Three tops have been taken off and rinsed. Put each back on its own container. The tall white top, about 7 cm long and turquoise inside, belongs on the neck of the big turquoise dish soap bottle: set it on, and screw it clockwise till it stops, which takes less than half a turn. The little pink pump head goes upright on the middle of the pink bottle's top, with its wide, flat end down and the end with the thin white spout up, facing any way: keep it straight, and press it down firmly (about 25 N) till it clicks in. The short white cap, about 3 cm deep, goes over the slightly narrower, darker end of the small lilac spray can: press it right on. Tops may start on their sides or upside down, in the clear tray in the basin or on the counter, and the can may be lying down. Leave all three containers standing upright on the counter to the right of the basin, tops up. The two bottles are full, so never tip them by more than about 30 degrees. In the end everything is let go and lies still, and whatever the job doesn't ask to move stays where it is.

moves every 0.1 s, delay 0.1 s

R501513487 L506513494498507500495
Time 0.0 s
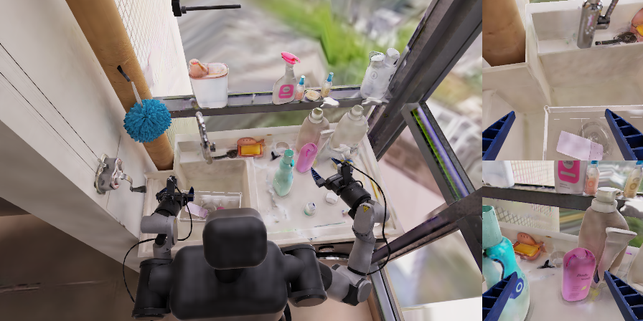C559 R587757404458526587590499544102e596766286 L429793391506557582600497495102e427789280

R503526475499499500500 L512526488495513499495
R505540463498498500493 L516541481491518500490e459490482
R507544458498498500493 L521545480490522500492e452486487
R508550454497498500486 L528550481487524502484
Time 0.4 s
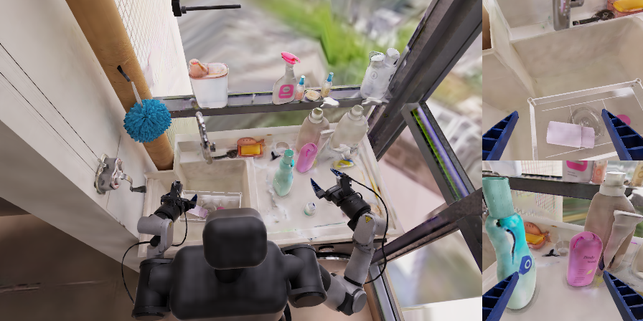C559 R587768394455527585588498547098e591769278 L436803386524563574596495473093e419787277

R508551453498497500489 L535549485486524503487
R507553454498496500475 L547539488491516506474
R506553455498497500479e489497473 L553531489495508508480
R505547457498499500481e490493471 L552529484500511505482e507503497
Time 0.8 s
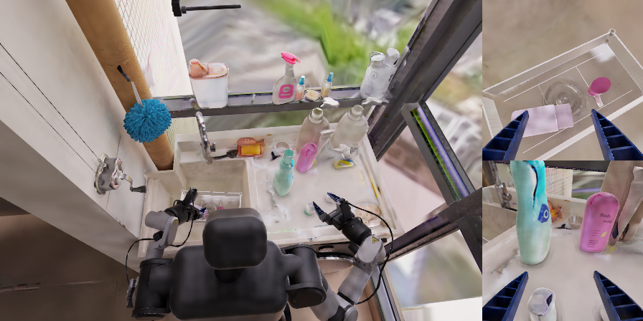C559 R589788375450529582585497553073e583772267 L450822380535575555587496450066e412784279

R504545457496501500490 L541530482504515501491e495498488
R497533477497502500495 L523533490502512501495
R492523497497502500500 L516529502500507499500
R492511504e502497497 L508513507500503499500
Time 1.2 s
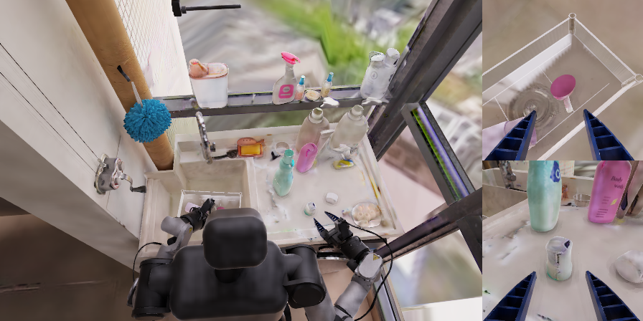C559 R590804363452532581586498552058e579771259 L465834376542575551577500436053e414785278

R496502503e505495496 L504504502
R499501499
hold
hold
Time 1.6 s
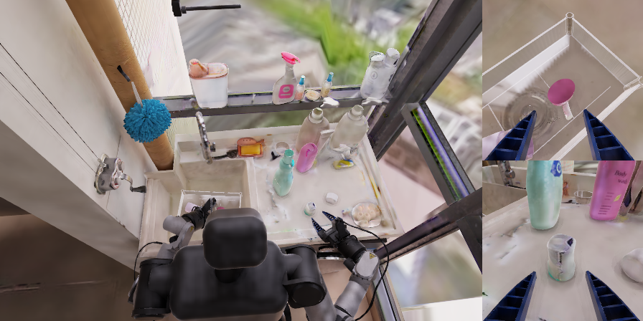C559 R588806364452533581586498552058e579771259 L467836377544574551576500435053e415786280

hold
R492505514 L507513507501501501500
R485509529500499501500 L514525515502501501500
R479509533 L516527517
R481509530 L515524517
R489505516500500501464 L508513510500500500465
